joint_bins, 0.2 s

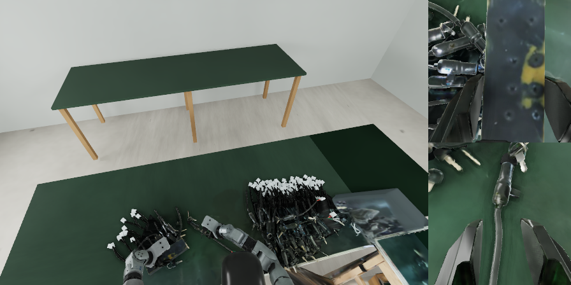R joints -74 -3 43 30 31 47 17, 338 128 51, 34 65 -67, 88 -47 0, 31. L joints -24 120 -54 2 -71 -14 -55, 211 291 113, 30 -48 -82, -84 -54 2, 50. Camera -61 77 1102, 68 0 -73, -2 -100 -2

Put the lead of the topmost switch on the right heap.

128 129 129 134 126 123 130 101 128 128 128 128 128 128 128 23
